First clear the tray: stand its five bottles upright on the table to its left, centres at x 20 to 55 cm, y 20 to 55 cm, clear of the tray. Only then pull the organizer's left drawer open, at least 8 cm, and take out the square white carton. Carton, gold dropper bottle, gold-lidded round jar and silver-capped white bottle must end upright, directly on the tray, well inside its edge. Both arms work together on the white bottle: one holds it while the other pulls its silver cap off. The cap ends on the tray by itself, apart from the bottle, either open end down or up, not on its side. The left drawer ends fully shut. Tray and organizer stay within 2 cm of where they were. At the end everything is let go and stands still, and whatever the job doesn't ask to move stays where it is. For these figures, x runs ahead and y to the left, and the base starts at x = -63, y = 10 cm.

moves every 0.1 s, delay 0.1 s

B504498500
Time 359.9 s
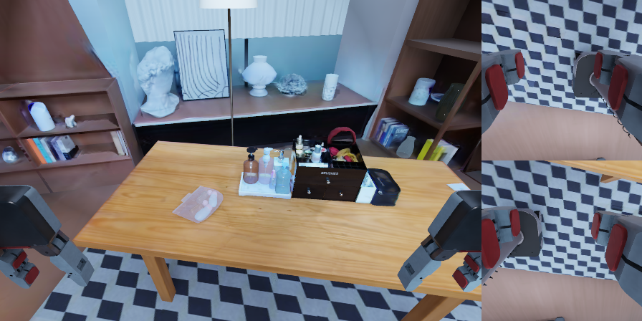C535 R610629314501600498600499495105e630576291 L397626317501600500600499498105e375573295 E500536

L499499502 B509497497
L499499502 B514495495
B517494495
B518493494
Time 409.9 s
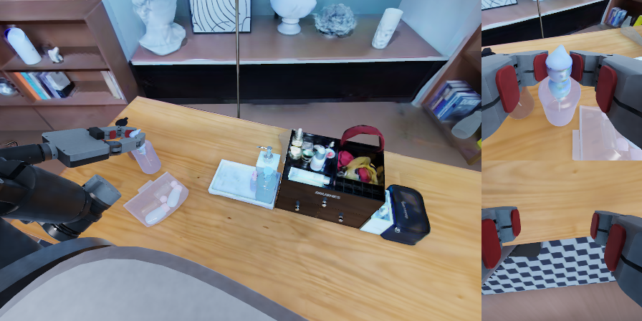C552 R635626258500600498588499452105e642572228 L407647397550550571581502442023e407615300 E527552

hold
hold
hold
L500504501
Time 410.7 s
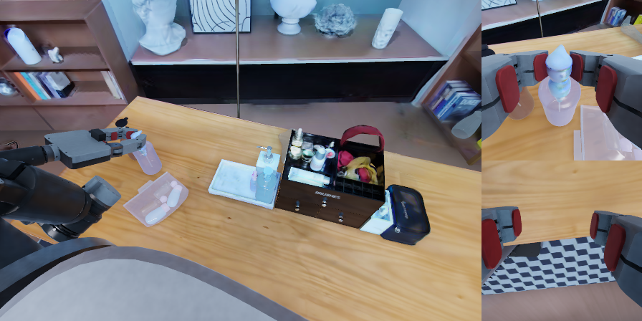C552 R635626258500600498588499452105e642572228 L407649397550550571581502441023e407615300 E527552

L501504500
L500504500
L500504500
L500502500499500500540
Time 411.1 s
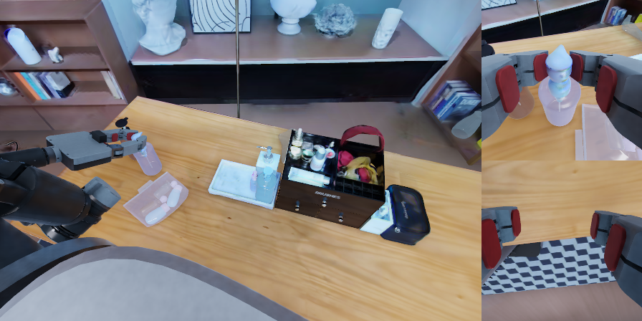C552 R635626258500600498588499452106e642572228 L406651397550550571581502441023e406615299 E527552

L500500499499500500540
L500499499500500501516
L500499499500500500505
L496492495
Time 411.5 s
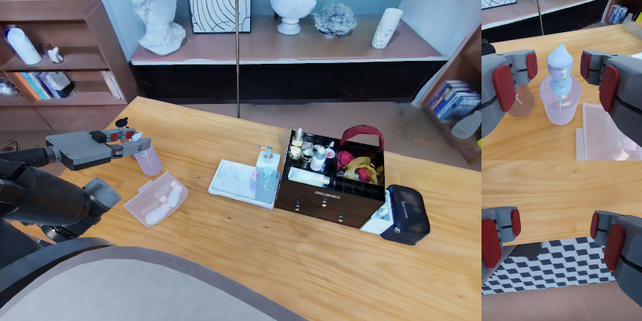C552 R635626258500600498588499452105e642572228 L406651397549550571581503441067e406615299 E527552

L493485490
L491482490
L491482490
L489471487501500501539
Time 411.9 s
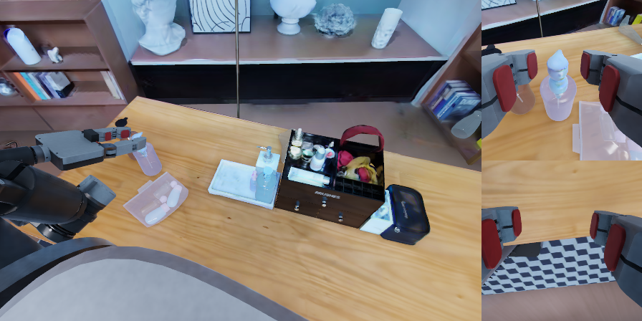C552 R635626258500600498588499452104e642572228 L404645393550550570581502441069e403614300 E527552

L487459484501500501538
L486455484500500501512
L486455484
L491474491
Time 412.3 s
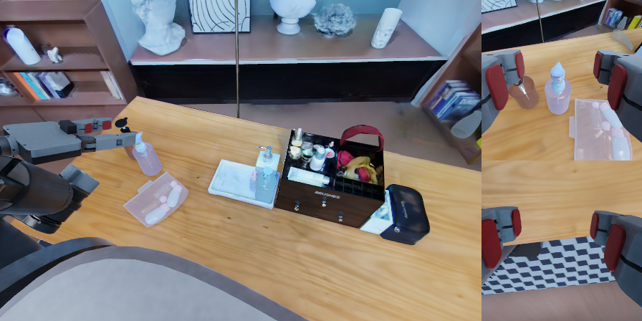C552 R635626258500600498588499452105e642572228 L399629385550551570581502441106e395611304 E527552

L497494500
L500500500
hold
hold
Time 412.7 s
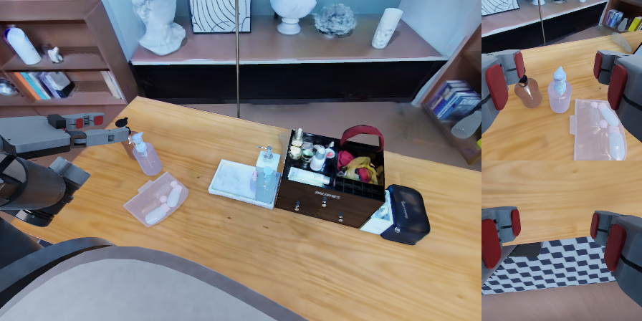C552 R635626258500600498588499452105e642572228 L397624384550551571581502441106e392609306 E527552

hold
hold
hold
hold
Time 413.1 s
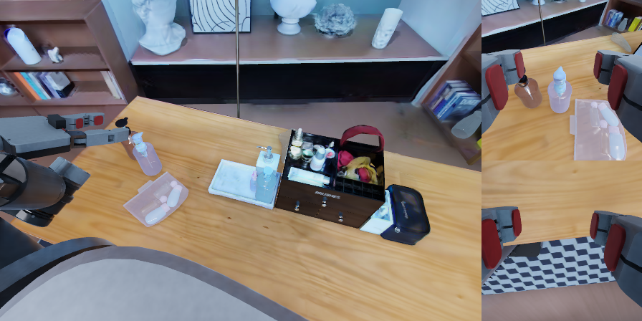C552 R635626258500600498588499452104e642572228 L397624384550551571581502441106e392609306 E527552

hold
hold
hold
hold
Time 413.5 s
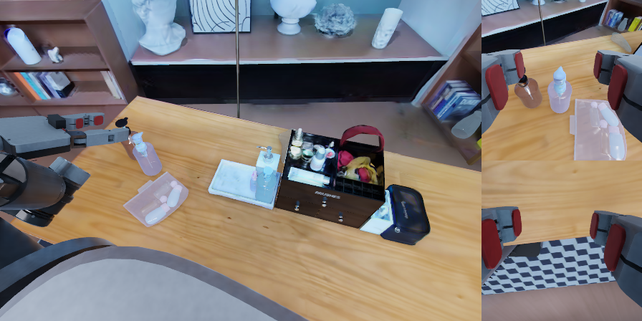C552 R635626258500600498588499452105e642572228 L397624384550551571581502441106e392609306 E527552

hold
hold
hold
hold
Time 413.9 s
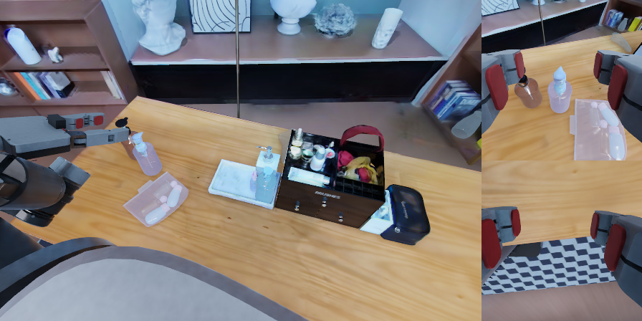C552 R635626258500600498588499452105e642572228 L397624384550551571581502441106e392609306 E527552

hold
hold
hold
hold
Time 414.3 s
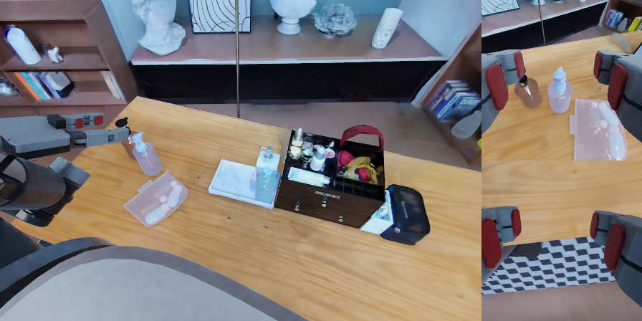C552 R635626258500600498588499452104e642572228 L397624384550551571581502441106e392609306 E527552

hold
hold
hold
hold
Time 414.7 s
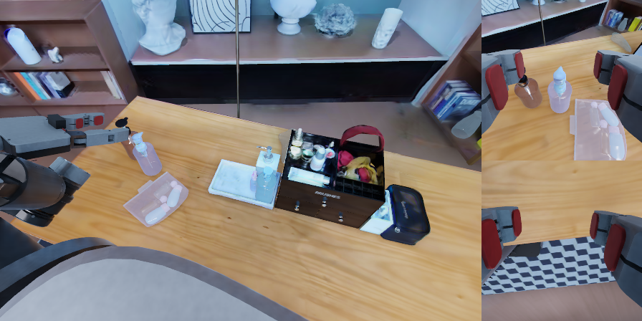C552 R635626258500600498588499452105e642572228 L397624384550551571581502441106e392609306 E527552

hold
hold
hold
hold
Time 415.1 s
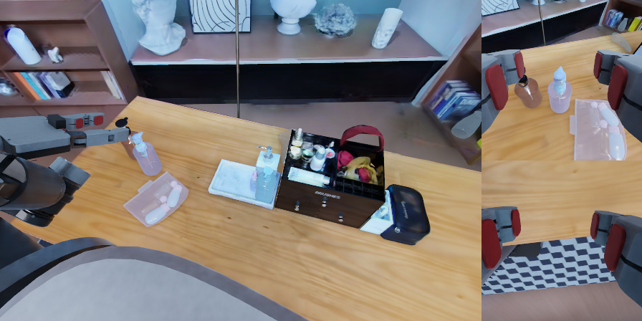C552 R635626258500600498588499452106e642572228 L397624384550551571581502441106e392609306 E527552

hold
hold
hold
hold
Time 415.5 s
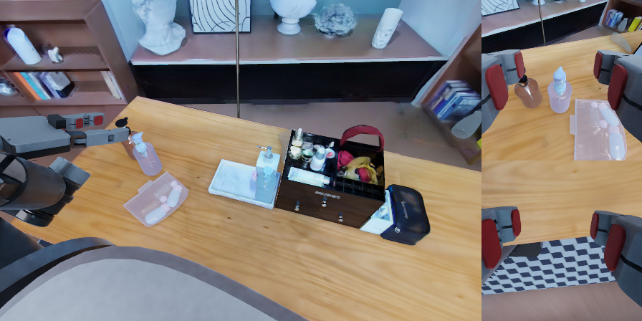C552 R635626258500600498588499452105e642572228 L397624384550551571581502441106e392609306 E527552

hold
hold
hold
hold
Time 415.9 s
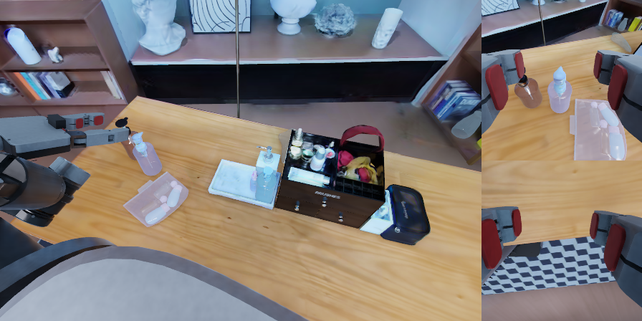C552 R635626258500600498588499452105e642572228 L397624384550551571581502441106e392609306 E527552

hold
hold
L501500501e500500500
L503500502e500500501
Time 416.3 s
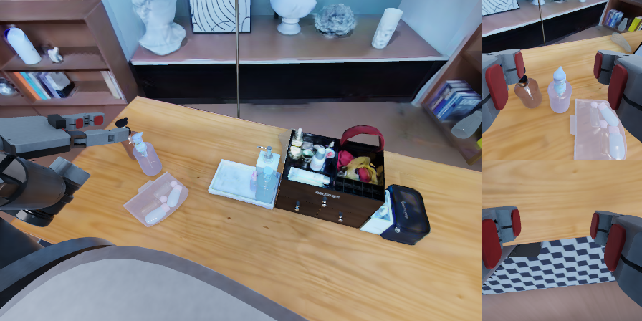C552 R635626258500600498588499452105e642572228 L397624384550551571581502441106e392609306 E527552

L506501503498501499500e500499502
L509501505497502499500e498498503
L511501506497502500500e499498503
L514501508496503500500e500497505
